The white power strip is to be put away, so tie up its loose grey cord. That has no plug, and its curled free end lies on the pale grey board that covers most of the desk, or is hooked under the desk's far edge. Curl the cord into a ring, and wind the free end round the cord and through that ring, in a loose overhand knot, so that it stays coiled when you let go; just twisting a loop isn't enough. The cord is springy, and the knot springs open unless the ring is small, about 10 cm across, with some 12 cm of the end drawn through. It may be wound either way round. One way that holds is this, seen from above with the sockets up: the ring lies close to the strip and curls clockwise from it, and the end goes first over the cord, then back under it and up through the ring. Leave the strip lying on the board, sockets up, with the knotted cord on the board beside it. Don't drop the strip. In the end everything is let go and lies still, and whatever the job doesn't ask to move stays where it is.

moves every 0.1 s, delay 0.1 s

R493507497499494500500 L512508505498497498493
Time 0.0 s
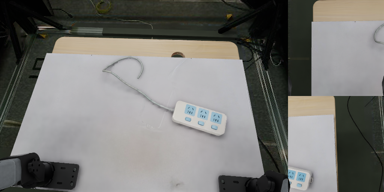C567 R590566303502587549600502493098 L412565314507587549600496493098

R487515495499489499500 L523516511495494496493
R482519493499486499500 L529521514494492495500
R478517492500482499500 L528524518493488495492
R476514493502480499500 L527524519493485495492
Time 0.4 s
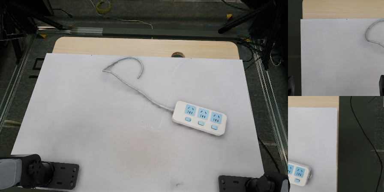C567 R586573300497589545600501504098 L423571317510590543599491496086

R478513494502481500500 L524520518494485495500
R476515494501480500500 L525521518494484495493
R476516495501479500500 L526522518494484495493
R477514495501480500500 L525520516495486495500
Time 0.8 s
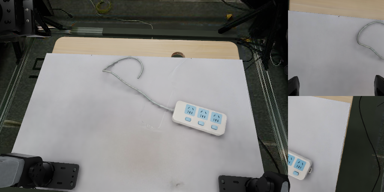C567 R580580298490590542598500522098 L433578322510593536599486507078

R477515494501480500500 L525521517494485495493
R476515493501479500500 L527522518494485495493
R477514493501481501500 L525519516494486496500
R477515493501481501500 L527518518495486495493
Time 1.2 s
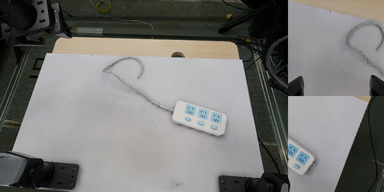C567 R575586296484591538592500539098 L442586325511595528597483519070

R477516493501480501500 L528515519496486494493
R478514492501481501500 L526512518497487495500
R477514492500480501500 L530515518495487494494
R476515492500479501500 L532517518494487493494
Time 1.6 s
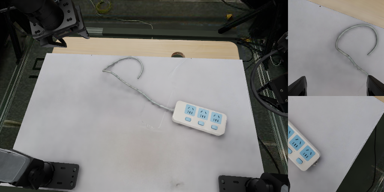C567 R569591294479592534584500554098 L451592330512596524593481531061

R478515492500481501500 L529515516495488494500
R477516491500481501500 L531518515494488494492
R477516490500480501500 L533518515494487493493
R478514491500481502500 L531516514494489494500
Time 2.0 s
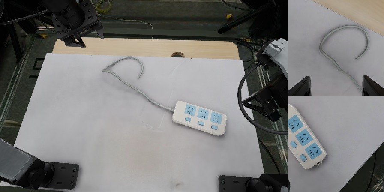C567 R564597293475592528574500567098 L459597334514597520589479540052

R478516490500481502500 L532519515493488493493
R477517490500480502500 L533520515492488493493
R477516490499482502500 L530518513493489494500
R477516490499481502500 L533520513492489494493
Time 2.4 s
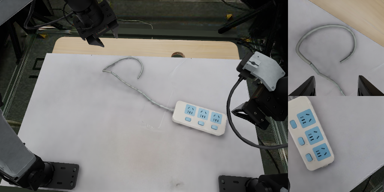C567 R558603290471593522561500579098 L469604339518597515584477550046

R478516491499482502500 L532520512492488494493
R478518490498482501500 L531519512492489494500
R484513492498487502500 L521515505493491496500
R486511493498489502500 L517512503494492497492
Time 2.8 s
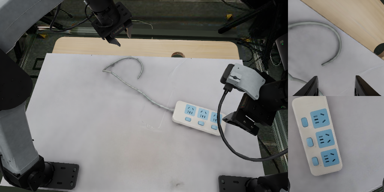C567 R553608289469593517547500588098 L479610343522597511577475559038

R487510493498490502500 L515510502494493498492
R486511491497490502500 L516510504495494498500
R488510491497491502500 L514513502494495498500
R490508492497492502500 L510513498493496499500
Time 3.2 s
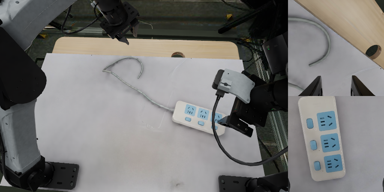C567 R550611288468594515541499591098 L484612346525596511573474563032

R490506492497493502500 L509511498494496499500
R490506492497493502500 L508509498494496500500
R491506491496493502500 L508509498494497500500
R492507491496494502500 L508510498495497500500
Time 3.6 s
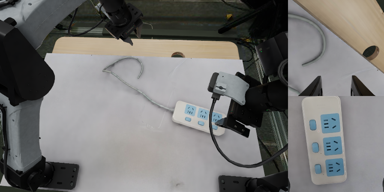C567 R549612288468594514537499593098 L486613347526596510571474565032

R492506490496494502500 L506511496494497500500
R493505491496495502500 L503509494495498501500
R494503491496496502500 L502507495496499501500
R495503492496497502500 L501506495496499501500
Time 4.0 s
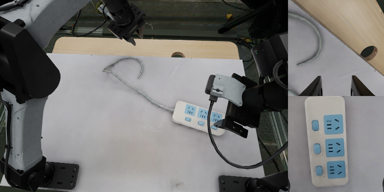C567 R548613288468594512534499594098 L488614347527596509570474567032

R495502492497498503500 L501506495496499501500
R495502492497498503500 L501506495496499501500
R496502491497498502500 L500506495497499501500
R496501493497498502500 L500504496
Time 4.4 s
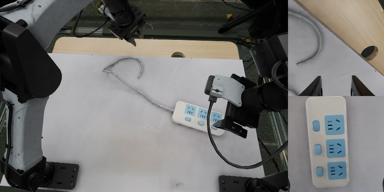C567 R547614287466593511533501594098 L488615347526596507570476568032

R498500494498498501500 L499502498
R499500496 L499502498
R500500497 L499502499
R500500498
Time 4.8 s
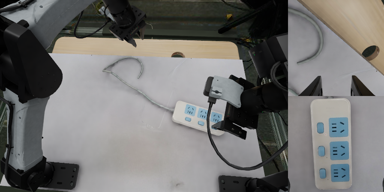C567 R546614286465593510532502595098 L488615347526596507569476568032

hold
L499502499
hold
hold
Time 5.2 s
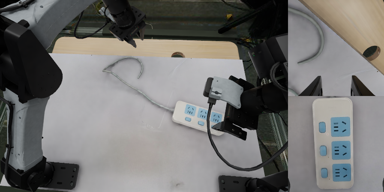C567 R546614286465593509532502595098 L488616346526596506569477568032

hold
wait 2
R500507500 L499510500499500507500
R500514499 L499521500498500513500
R500522499 L499531501497499518495
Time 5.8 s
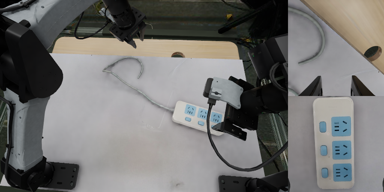C567 R547617284466594507532504595098 L489619346521598505571481568031

R500524502501499501500 L497536500497499521495
R499526506 L492535499497498519495
R498528508503499501500 L489532499498498517500
R498529508503500501500 L488527500500498512500
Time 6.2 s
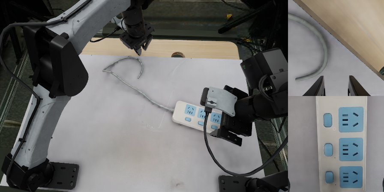C567 R547625282466594506531505595098 L489630345506600500573495568025

R498526509504500501500 L491521503501498508500
R498521510504500501500 L494517504502498505500
R498513510504500501500 L498509506504499502500
R498510510504500501500 L499509505503499502500
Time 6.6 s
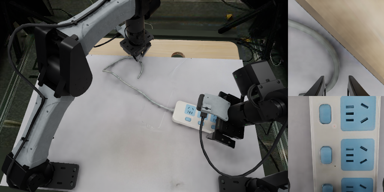C567 R547632282466594505531506595098 L487637345500600499572501569025

R498509509503500501500 L499506505503500501500
R499511506 L501501507505500500500
R499512505 L500503506504500501500
R499511504 L500500505504500501500
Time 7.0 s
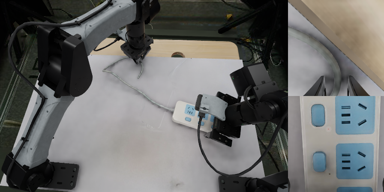C567 R547635283466594507530504595098 L487640344500600498572501570025

R499510504 L500500506504500501500
R499509504 L500502506504500501500
R500507504 L499501505503500501500
R500504504 L499501505503500501500
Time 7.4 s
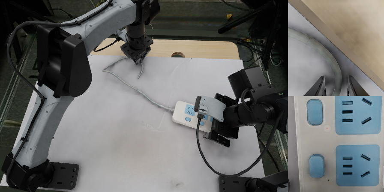C567 R547638284466594507530504595098 L487640344500600499572501570025

R500502504 L499501505503500501500
R500502503 L499501505503500501500
R500502503 L499501505503500501500
R500502502 L499501505503500501500
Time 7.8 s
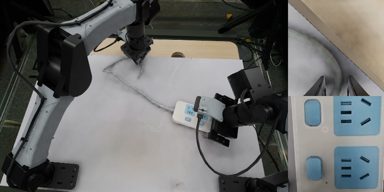C567 R547638284465594508530503595098 L487640344500600499572501570025

R500502502 L499501505503500501500
L499501505503500501500
L499501505503500501500
L499501505503500501500
